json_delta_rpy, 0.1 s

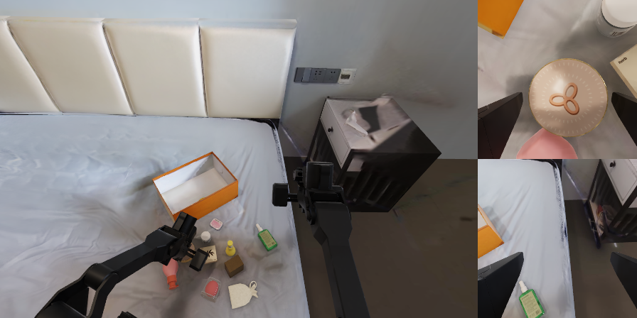R 355 -243 280, 76 -4 -65, -4 -100 2, 86. L 265 141 26, 32 1 -95, -39 -91 -14, 86. Camera -62 -58 841, 70 1 -71, 2 -100 0

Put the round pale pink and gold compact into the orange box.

{"left": {"position": {"x": -0.3, "y": 0.2, "z": -0.5}, "grip": 0.98}}
